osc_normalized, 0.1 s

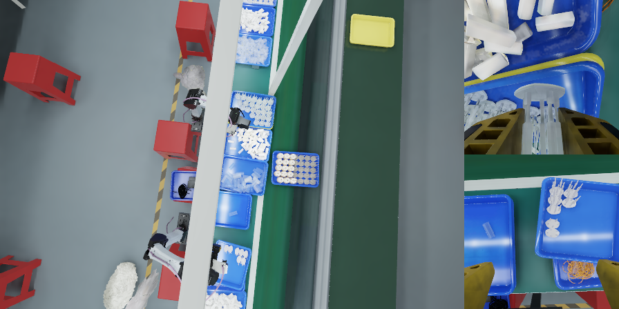R 277 -447 305, 49 -1 -87, -2 -100 0, 94. L 292 381 110, 10 26 -96, -95 30 -2, 30. Camera 303 -4 1453, -1 11 -99, 99 12 0

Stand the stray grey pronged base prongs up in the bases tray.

[0.000, 0.000, 0.000, 0.000, 0.000, 0.000, -1.00, 0.006, 0.060, -0.064, 0.026, -0.006, -0.004, 0.45]
